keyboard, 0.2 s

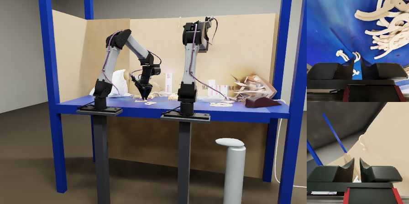R 213 -205 1489, -34 -62 70, 52 50 69, 18. L -60 246 1395, -25 94 23, 72 3 69, 20. Camera 268, 0 19 98, 100 0 0

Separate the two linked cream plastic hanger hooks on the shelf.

L> x9
